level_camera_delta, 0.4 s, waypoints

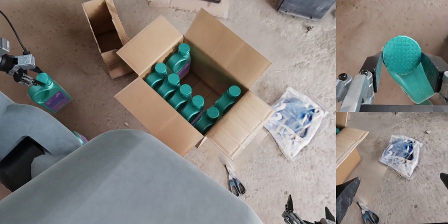R 400 798 -20, 28 58 77, 94 -2 -33, 101. L -477 919 417, 35 93 8, 22 0 -98, 47. Camera 1184, 0 96 30, 100 0 0

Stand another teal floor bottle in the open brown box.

L553355501500500500487
